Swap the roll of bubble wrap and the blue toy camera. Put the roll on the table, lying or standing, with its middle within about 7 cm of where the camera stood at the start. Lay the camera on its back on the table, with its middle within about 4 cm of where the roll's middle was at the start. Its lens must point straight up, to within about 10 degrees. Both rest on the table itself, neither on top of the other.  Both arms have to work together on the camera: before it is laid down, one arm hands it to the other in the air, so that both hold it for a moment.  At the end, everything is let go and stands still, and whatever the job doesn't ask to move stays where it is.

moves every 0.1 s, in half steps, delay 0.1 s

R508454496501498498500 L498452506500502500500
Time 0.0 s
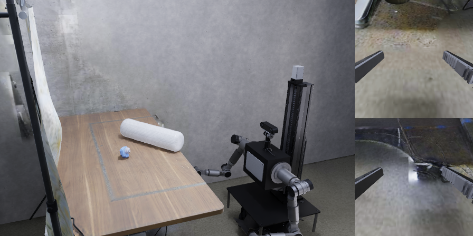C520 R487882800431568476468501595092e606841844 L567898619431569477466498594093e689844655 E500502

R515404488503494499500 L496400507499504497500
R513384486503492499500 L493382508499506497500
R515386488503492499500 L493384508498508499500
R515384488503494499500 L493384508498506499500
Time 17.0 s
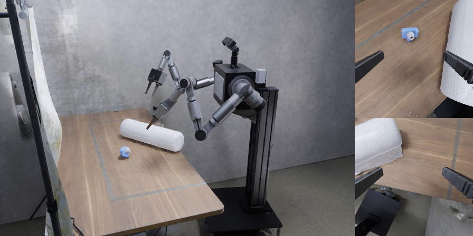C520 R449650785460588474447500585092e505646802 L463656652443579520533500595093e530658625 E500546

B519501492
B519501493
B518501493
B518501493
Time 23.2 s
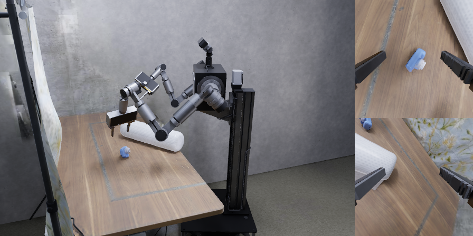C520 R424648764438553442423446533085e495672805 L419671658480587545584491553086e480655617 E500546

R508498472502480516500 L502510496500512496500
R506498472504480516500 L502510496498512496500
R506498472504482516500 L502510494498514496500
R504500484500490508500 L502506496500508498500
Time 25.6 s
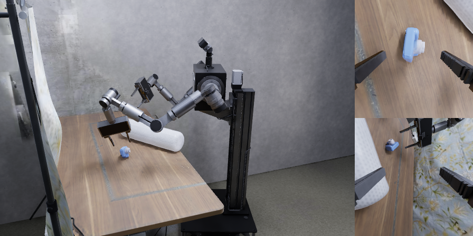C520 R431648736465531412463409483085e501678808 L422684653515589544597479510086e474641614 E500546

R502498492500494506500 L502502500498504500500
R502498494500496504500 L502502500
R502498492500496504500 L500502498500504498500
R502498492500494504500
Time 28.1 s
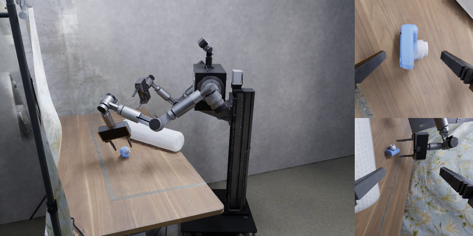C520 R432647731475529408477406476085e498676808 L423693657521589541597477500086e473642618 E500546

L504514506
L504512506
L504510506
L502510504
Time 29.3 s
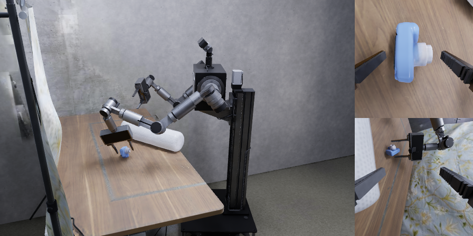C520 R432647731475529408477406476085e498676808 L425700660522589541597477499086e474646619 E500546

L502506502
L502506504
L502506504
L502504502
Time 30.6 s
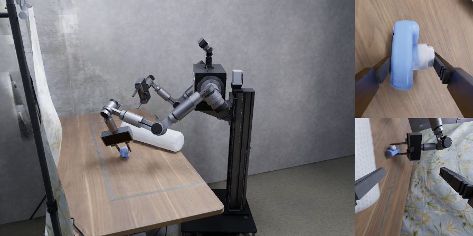C520 R432647731475529408477406476085e498676808 L425702661522589541597476500050e475648620 E500546

L500498500500500500460
L500500500500500500460
L500500500500500500460
hold
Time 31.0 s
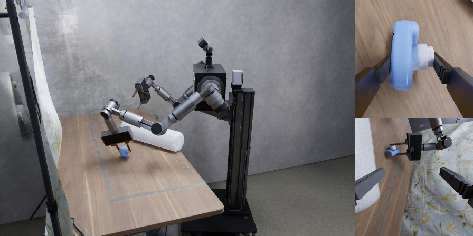C520 R432647731475529408477406476085e498676808 L425702661521589541597476500049e475648620 E500546

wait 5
L502454514
L504408526
L504404554510488502490
L508420576520476502490
L513430588522476500490
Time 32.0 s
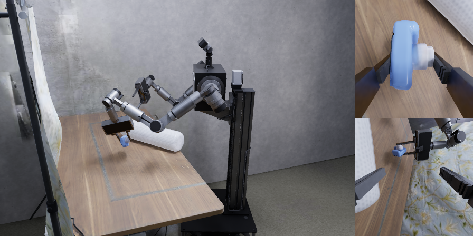C520 R432647731475529408477406476085e498676808 L426686669518587546597477506049e474646623 E500546

L513432590520478500490
L513432592518478500490
L513432592518478500490
L513432592518478500490
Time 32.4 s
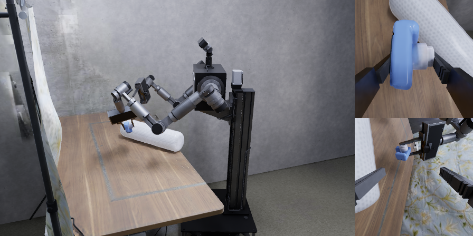C520 R432647731475529408477406476085e498676808 L428671688509579561595475519049e475651631 E500546

L513432592518478500490
L513430592520478500490
L513430592520478500490
L508460554510488500490
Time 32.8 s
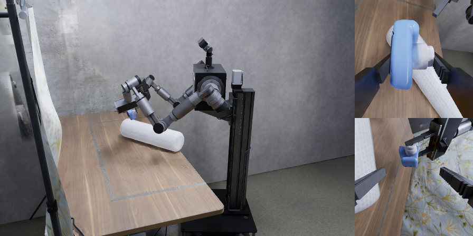C520 R432647731475529408477406476085e498676808 L431657708498570571590471531049e477654642 E500546

L504490514
hold
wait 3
R498500494 L502496508
R496502488 L504494514
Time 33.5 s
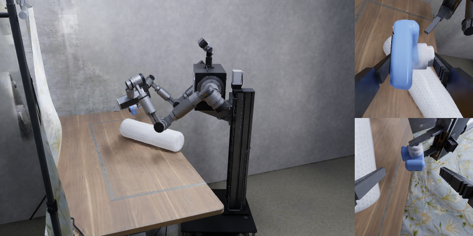C520 R432648731475529408477406476085e499676808 L432653713495568573590470533049e477654646 E500546

R496500484 L504494514
R498500486 L504496512
R498500488 L502496512
R496500490 L502496510
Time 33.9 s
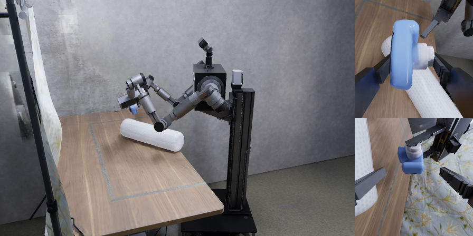C520 R431648728475529408477406477085e498676807 L433653715496568573589470533049e477654648 E500546

R498500490 L502494508
R498500492 L502496508
R498500492 L502496508
R498500492 L502496508
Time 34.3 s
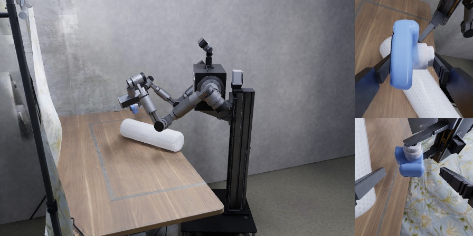C520 R431648726475529408477406477085e498675806 L433653717496568573589470533049e477654649 E500546

R498500492 L502496508
R498500492 L502496508
R498500492 L502496508
R498500492 L502496508
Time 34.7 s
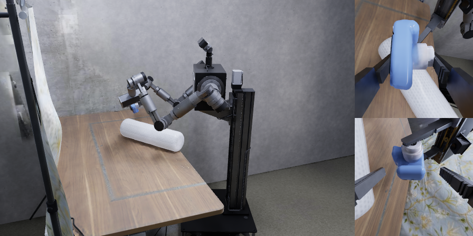C520 R430648725475529408477406477085e498675805 L434652718496568573589470533049e477654650 E500546

R498500492 L502496506
R498500492 L502496506
R498500492 L502498508
R498500494 L502498506
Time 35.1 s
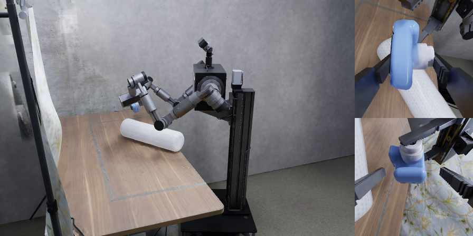C520 R430649723475529408477406477085e498675805 L434652720496568573589470533049e477653651 E500546

hold
hold
hold
hold
R500498500500502500460
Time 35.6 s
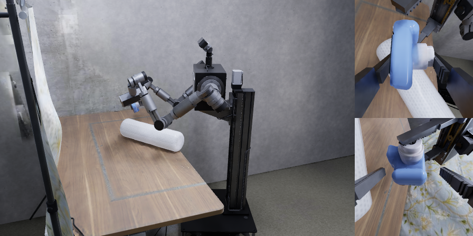C520 R430649722475529408477406477085e498675804 L434652720496568573589470533049e477653651 E500546

R500498500500502500460
R500498500500500500460
R500500500500500500460
R500498500498500500460
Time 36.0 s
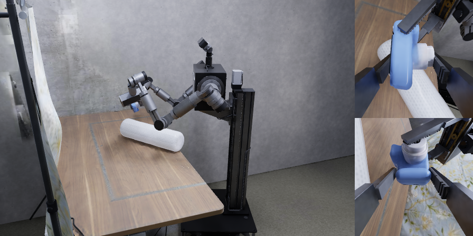C520 R429650723474530408477406476049e498675804 L434651720495568573589470534049e477653651 E500546

R500498500498500500460
R500498500500500500460
R500498500500500500460
hold
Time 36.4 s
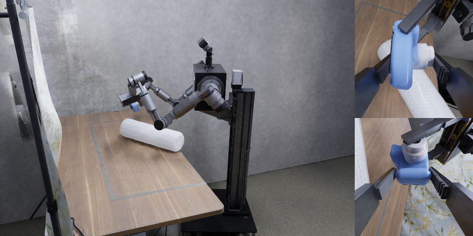C520 R429649722474530408477406476049e499675804 L434651720495568573589470534049e477653651 E500546

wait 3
L500498500500500500527
L500498500500500500527
L500500500500500500523
L500500500500500500510
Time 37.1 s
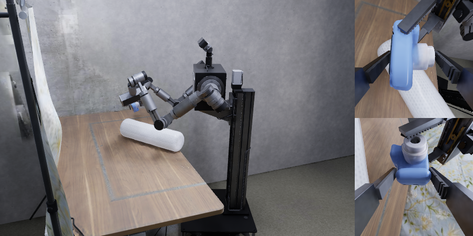C520 R429649722474529408477406476049e499675804 L434651720495568573589470534070e477653651 E500546

hold
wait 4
L500490492
L502482482
L502482478
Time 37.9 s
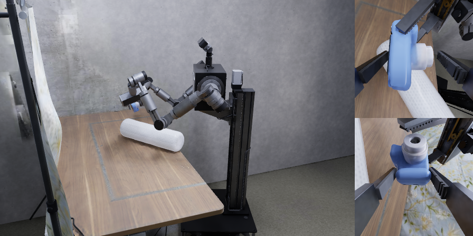C520 R429649722474529408477406476049e499675804 L434650720496568573589470533075e477653651 E500546

L502480478
L502480478
L504480478
L504480478
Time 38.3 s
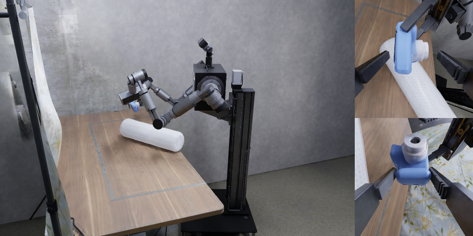C520 R429649722474529408477406476049e499675804 L435646715496568573589470533075e476651649 E500546

L502482480
R500502504502502496490 L508500486492494498500
R502504508502502490490 L514516490482488496500
R502502508502502492490 L514516494482488496500
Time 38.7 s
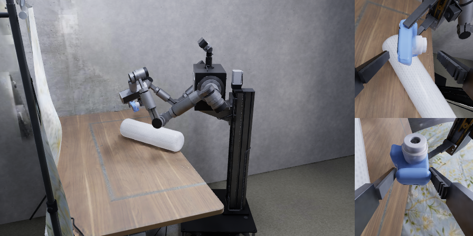C520 R430649723475530408474406476049e498675804 L436645711494571570588470537075e475649648 E500546

R502504516502504484490 L512516498486490496500
R504508524504508476490 L514520500488492496500
R504508522504506478490 L512518500488494496500
R504508522504506478490 L512520500488492496500
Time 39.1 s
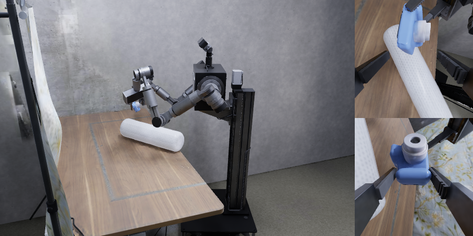C520 R430651726475535410461411476049e497674805 L439649711491578562584472546075e475649650 E500546

R504510524504508474490 L514522500486490496500
R502508522504506478490 L512520500488492496500
R502508522504506478490 L512520500488492496500
R504508526504508476490 L514522500486492496500
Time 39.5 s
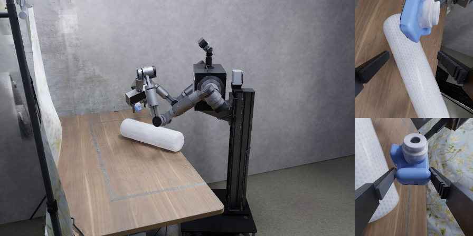C520 R431653731478542412445420476049e495672806 L441653711490584554580475554075e475649652 E500546

R504508522504506478490 L512518500488494498500
R504508522504506478490 L512520500488492496500
R504508526504508474490 L514522500486490496500
R504508524504506478490 L512518500488492496500
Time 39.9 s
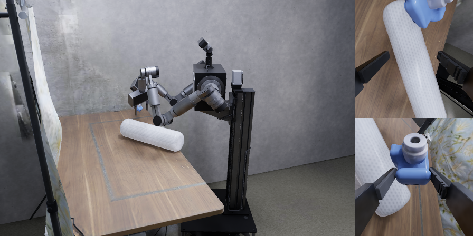C520 R433655736482548414430432477049e492670807 L444658711489589545576478561075e476650655 E500546

R504508522504506478490 L512520500488492496500
R504508524504508474490 L514522500486492496500
R502506522504506478490 L514520500488494496500
R504508522504506478490 L514520500488492496500
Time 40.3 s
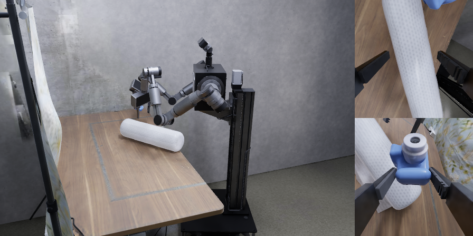C520 R433657741486553416418446479049e489667809 L447662711490593535572482567075e477650658 E500546

R504508524504508474490 L514520500488490496500e500498502
R504508522502506478490 L512518500488492496500e496496498
R504506520502506480490 L510518498488494498500
R504506520504506480490 L510516500490494498500
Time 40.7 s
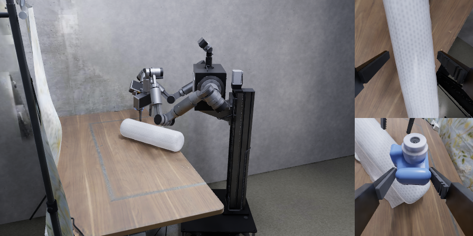C520 R434659745492557418409461482049e487665810 L450667710491596526567487573075e477650659 E500546

R502506518504504482490 L510516500490494496500
R502506516502504484490 L510514500492494496500
R502504514502504486490 L508512500492494498500
R502504514502504486490 L508510500492496498500e494492494
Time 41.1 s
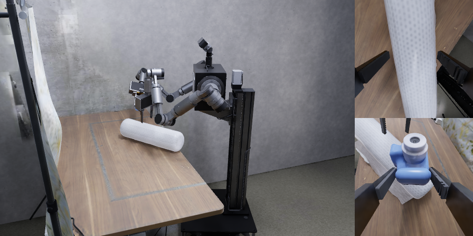C520 R435660749497559420405474485049e486663811 L452670710491598520564490577075e477650661 E500546

R502504512502504488490 L506508500494496498500e492492492
R502502512502504490490 L504508498494496498500
R502502510502502490490 L506508500494496498500
R502502510502502490490 L504508500
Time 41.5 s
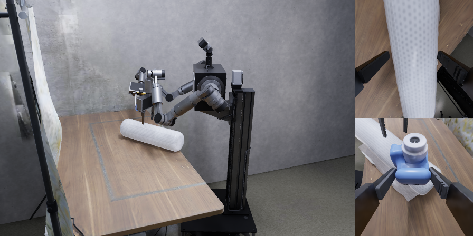C520 R436661751500561421402483487049e485662812 L453673710493599514561493579075e477649660 E500546

R500502506500502492490 L504504500496498500500
R500502506500502494490 L504504500
R502502508502502494490 L504506500496498498500e492492490
R502502508502502492490 L504506500496496498500e492490488
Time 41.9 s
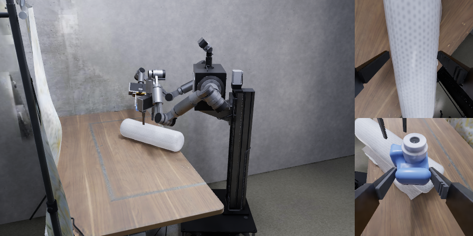C520 R436662753502561421401488488049e484662813 L454674710493599511560495580075e477649661 E500546

R502502508502502492490 L502504498496496500500
R502502506500502492490 L504506500496498500500
R500502506500502492490 L504506500496498498500
R500502508502502492490 L504506500496496498500
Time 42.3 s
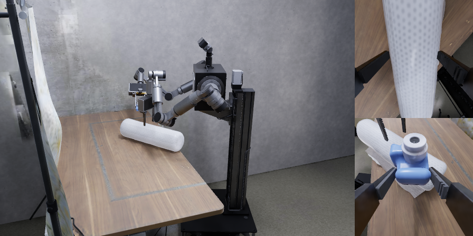C520 R436663754505562421401494490049e483661813 L455676710494599508558497581075e477648660 E500546

R502500508502502492490 L504504500
R502500508502502492490 L504504500496498498500e494492496
R502502506 L504504500e494490494
hold
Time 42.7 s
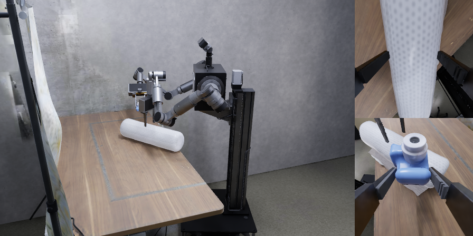C520 R436663756507562422400500491049e483660814 L456677710495600505557498582075e476648661 E500546

hold
hold
hold
L500502500498498500517
L500506500498498500517
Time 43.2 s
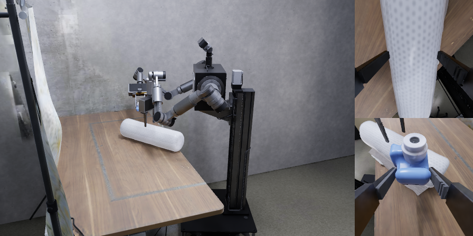C520 R436663756507562422400500491049e482660814 L456677710495600505556499583080e476648661 E500546

L500508500500500500509
L500508500
L500508500
L502506500500498500500
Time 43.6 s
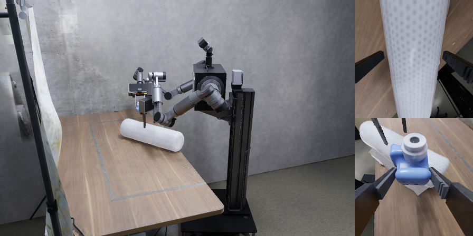C520 R436663756507562422400500491049e482660814 L456678710495600505556499583092e476648660 E500546

L502506498
L500508498
L500508500498498500500
L500506500
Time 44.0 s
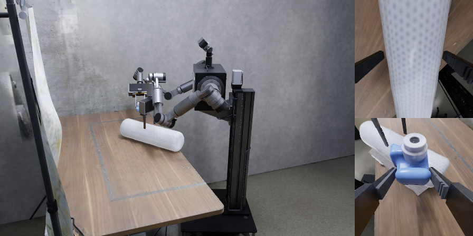C520 R436663756507562422400500491049e482660814 L456680710495600504555499583092e477649660 E500546

L500506500
L500508500
L500508500
L500508500
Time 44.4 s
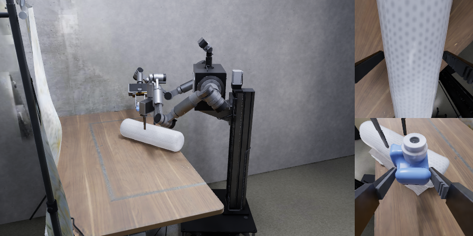C520 R436663756507562422400500491049e482660814 L456681710495600504555499584092e477650660 E500546

L500508500
L500508500
L500508500
L500506500
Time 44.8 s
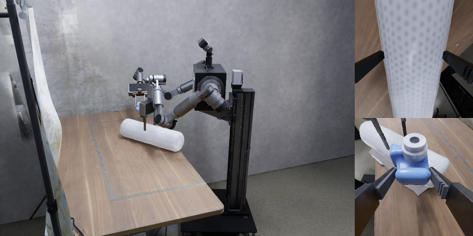C520 R436663756507562422400500491049e482660814 L456683710495600504555499584092e477651659 E500546

L500506500
L500506500e508510506
L500500500
L500500500
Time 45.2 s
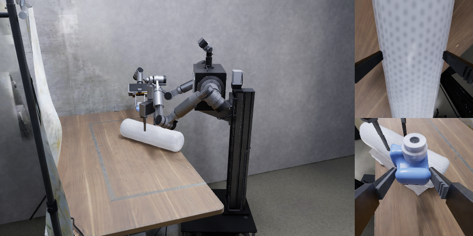C520 R436663756507562422400500491049e482660814 L456684711494600505555499584092e478652659 E500546

hold
hold
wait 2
L500500500500500500489
L500500500500500500489
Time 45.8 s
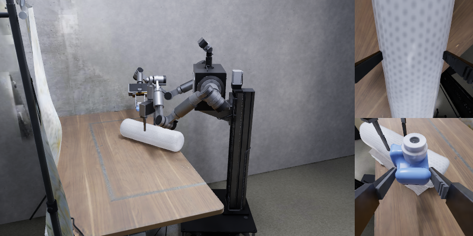C520 R436663756507562422400500491049e482660814 L456684711494600505555499584092e478652660 E500546

L500500500500500500491
L500500498500500500491
L500498498500500500491
R504500492 L494498490
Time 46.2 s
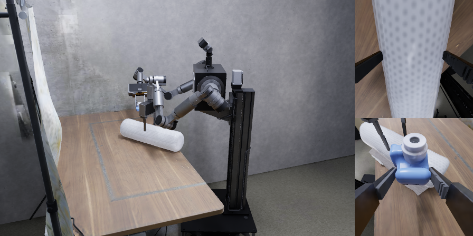C520 R436663756507562422400500491049e483660814 L456684711494600505555499584091e478653659 E500546

R508502482 L488498480
R510504478 L484498476
R510502478 L484498474498500500492
R510502478 L484498474498500500492
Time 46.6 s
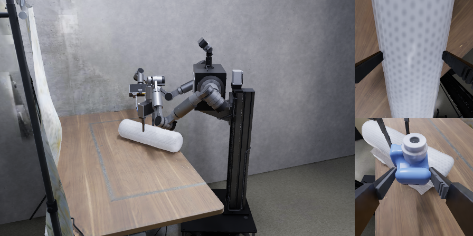C520 R438664753507562422400501491049e484661812 L453684707494600505555499584090e477653657 E500546

R510504478 L484498476500500500493
R510504480 L484498476
R508502482 L486498478
R508502480 L486498478
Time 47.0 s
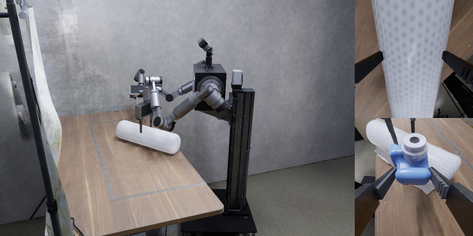C520 R440664749507562422400501491049e485662810 L450684702494600505555499584090e476652653 E500546

R510502480 L484500476
R510502480 L484500474
R510504478 L484500474
R510504478 L486498476
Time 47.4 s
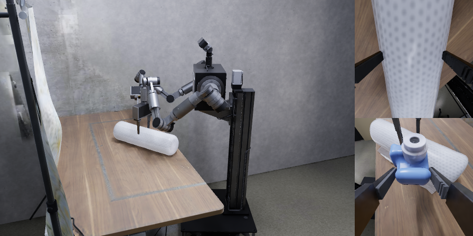C520 R442665745507562422400501491049e487663807 L447684697494600505555499584090e475652649 E500546

R510502478 L486498476
R510502478 L484500474
R508502482 L486500478
R508502482 L486500478
